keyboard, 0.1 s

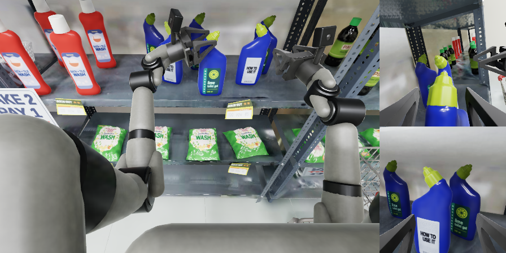R 289 240 553, -28 -12 95, 96 -3 28, 67. L 60 216 582, 93 -23 29, 34 20 -92, 52. Base. Camera 419, 0 71 70, 100 0 0

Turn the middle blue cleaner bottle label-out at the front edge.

R> a1 r3 w6 q4 l1 x7 L> a5 r5 s2 z14
